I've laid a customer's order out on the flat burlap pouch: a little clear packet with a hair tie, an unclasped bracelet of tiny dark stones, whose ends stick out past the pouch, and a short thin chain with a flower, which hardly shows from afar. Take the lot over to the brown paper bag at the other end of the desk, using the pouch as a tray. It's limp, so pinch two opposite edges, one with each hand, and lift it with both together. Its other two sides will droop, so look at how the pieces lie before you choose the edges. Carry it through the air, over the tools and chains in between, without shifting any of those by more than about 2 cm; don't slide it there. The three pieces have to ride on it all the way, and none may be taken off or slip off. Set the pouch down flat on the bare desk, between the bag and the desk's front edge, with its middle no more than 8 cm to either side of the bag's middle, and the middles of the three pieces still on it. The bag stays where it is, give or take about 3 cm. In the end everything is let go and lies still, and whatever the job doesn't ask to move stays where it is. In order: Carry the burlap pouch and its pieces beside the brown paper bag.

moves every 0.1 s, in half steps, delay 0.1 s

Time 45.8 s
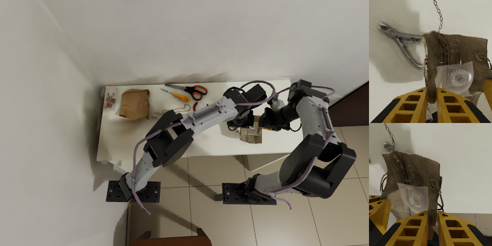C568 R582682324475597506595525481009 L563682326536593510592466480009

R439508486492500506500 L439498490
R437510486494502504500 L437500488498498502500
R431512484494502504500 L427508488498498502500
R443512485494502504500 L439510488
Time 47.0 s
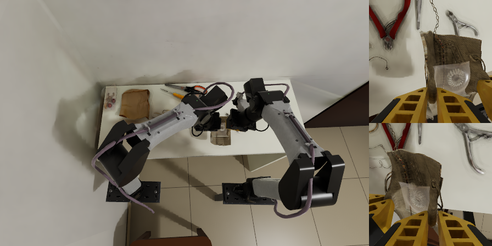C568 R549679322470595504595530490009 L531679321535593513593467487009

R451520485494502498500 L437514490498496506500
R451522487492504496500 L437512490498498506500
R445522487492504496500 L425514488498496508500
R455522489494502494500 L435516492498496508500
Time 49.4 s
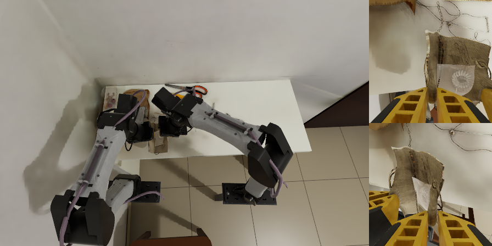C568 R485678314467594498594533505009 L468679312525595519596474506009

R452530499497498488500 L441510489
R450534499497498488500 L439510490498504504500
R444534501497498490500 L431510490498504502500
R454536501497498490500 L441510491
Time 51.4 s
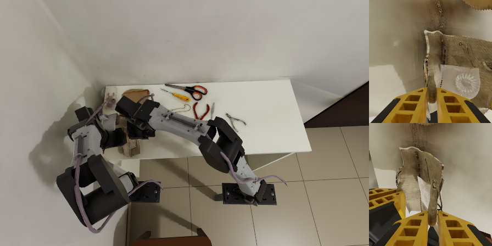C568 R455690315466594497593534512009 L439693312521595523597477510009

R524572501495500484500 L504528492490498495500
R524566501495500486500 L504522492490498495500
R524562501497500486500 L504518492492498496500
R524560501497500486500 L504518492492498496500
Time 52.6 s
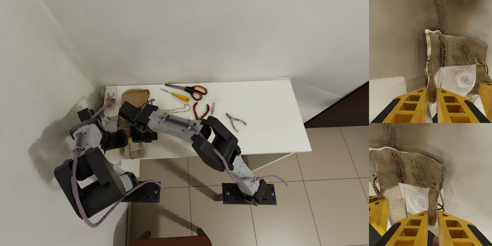C568 R458699314473596495595528511009 L440697311523595519596475511009

hold
hold
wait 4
R498500504 L500502504
R498504508 L498506508
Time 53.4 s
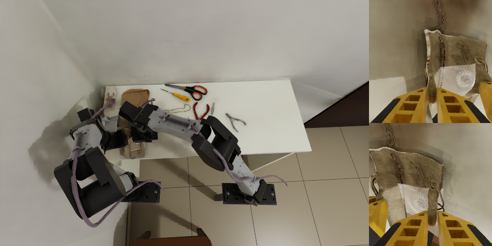C568 R458700314473596495595528512009 L440697311523595519596475511009

R500506508 L496508508
R498506506 L496510506
R498506504 L496510504
R500508502 L496510502
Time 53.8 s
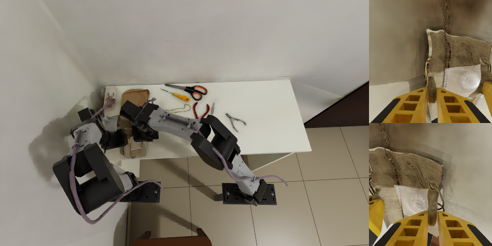C568 R459701316474596495596527511009 L439699312523595519596475512009

R500510498 L496510498
R504514496 L498508496
R506514496 L500506496
R506514496 L500504498
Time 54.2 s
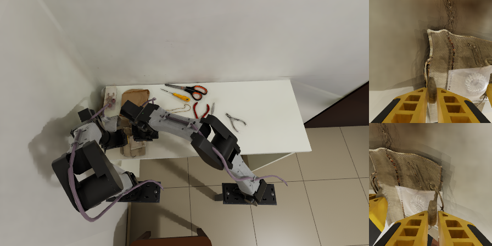C568 R458701316472596495595528512009 L438700312523595520596475512009

R504512496 L500504498
R504510496 L500502498
R504510496
R504510496
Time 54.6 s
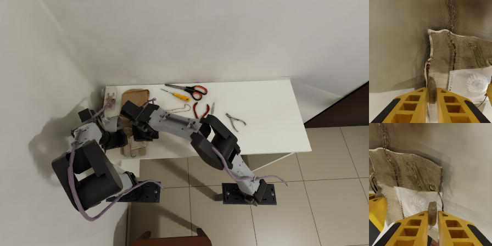C568 R459702316472596495595528512009 L438701312523595519596475512009

R504508496
R502504498
hold
hold
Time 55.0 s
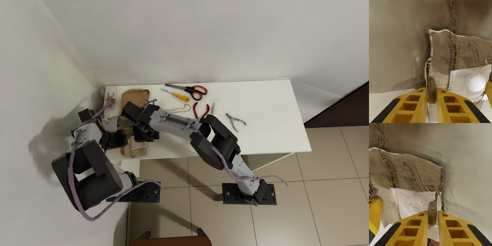C568 R459703316473596495595528512009 L438701312523595519596475512009

hold
R500500498500500500514 L500500498500500500514
R500500498500500500514 L500500498498500500514
R500498500500500500508 L500500500498500500508
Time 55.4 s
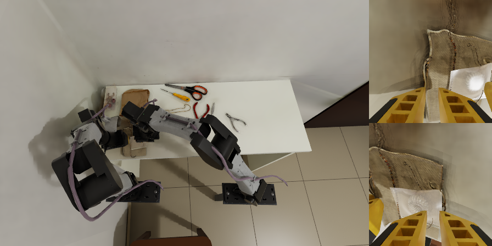C568 R459703316473596494595528512017 L438701312523595519596475512018

R498498500
hold
hold
R498492502 L500494500
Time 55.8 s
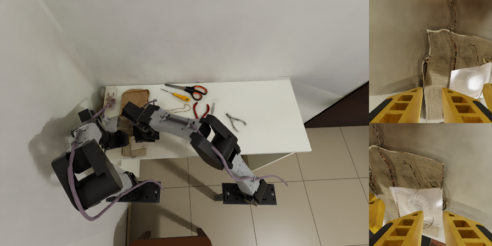C568 R459703316473596494595528512021 L438701312523595519596475512022

R498488502 L498488502
R500472502 L496474502
R502458502 L492460508
R504430508504500504518 L481434517508500506518
R505400514506500508518 L473414520512500507518
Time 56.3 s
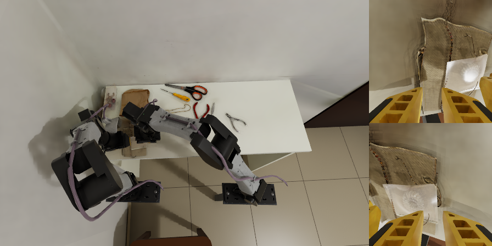C568 R461703314476597492596525511026 L440698310526596514595472513027

R507374518509502510525 L465400520513502509525
R509350523511502513517 L465394518513502509517
R499372524511502517508 L471426518513502509508
R493408520511500515500 L479458517513502509500
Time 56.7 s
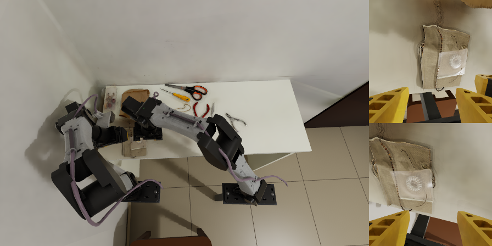C568 R464692315478597491597523511055 L436685310526595515595472513056

R493444512509500512500 L489480511508502506500
R496458508506500508500 L490482509506502506500
R498460506504500508500 L490482509506500506500
R498460506504500506500 L490482509506500506500
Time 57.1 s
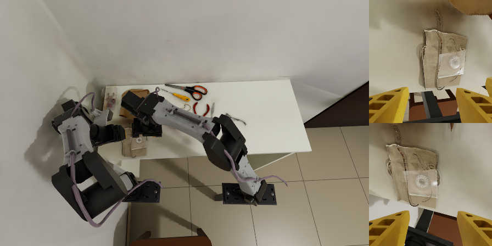C568 R464688316475597493596525511055 L436683311525595517596473512056

R496460506504500508500 L490486507506500506500
R494464508504502508500 L494490504
R496476506504502506500 L496496502
R498492502
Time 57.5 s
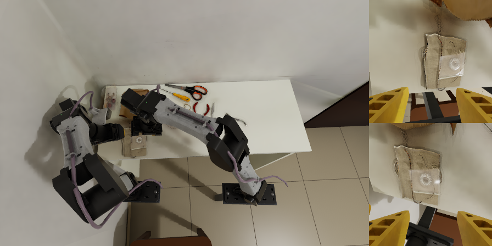C568 R464683317473596495595528512055 L435681312523595519596475511056

hold
R500508500
R500506500
R500506500
R500506500
R500506498
R500506498
R500506498
R500506498
R500506498
R502506498
R502506498
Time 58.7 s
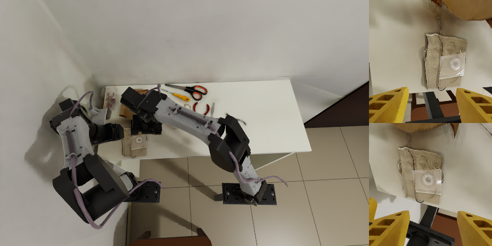C568 R463682317472596495595529512055 L435681312522596519596475511056

R502506498
R502506498
R502506498
R502506498
R502506498
R502504498
hold
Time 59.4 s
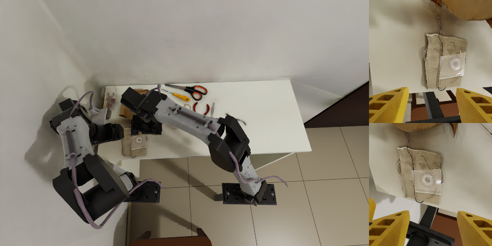C568 R464683317472596495595528511055 L435681312522596519596475511056

hold
hold
hold
hold
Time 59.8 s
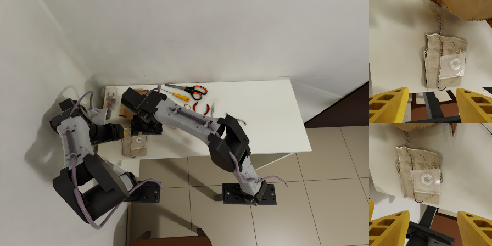C568 R464683317472596495595528511055 L435681312522596519596475511056

hold
hold
hold
hold
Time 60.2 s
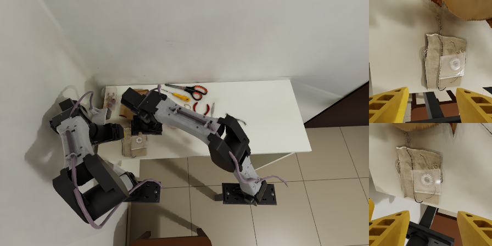C568 R464683317472596495595528511055 L435681312522596519596475511056

done
